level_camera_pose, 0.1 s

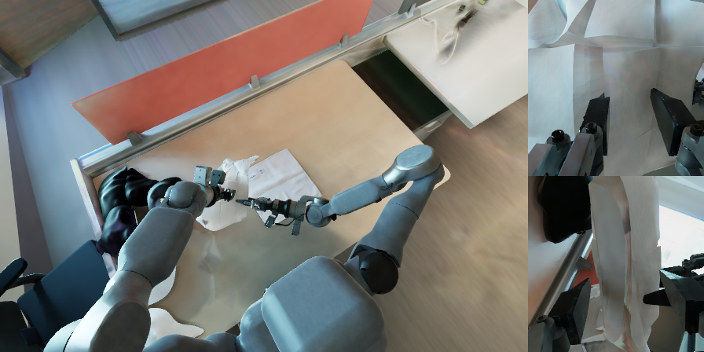R -89 934 301, -97 10 22, -18 -89 -42, 62. L -126 901 325, 26 88 40, 96 -17 -24, 34. Camera 1155, 0 92 39, 100 0 0
R478733325403510522482411458062 L468725331526588540596483476034

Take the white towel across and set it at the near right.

R476734325403510521482411458020 L468725331526588540596483476000
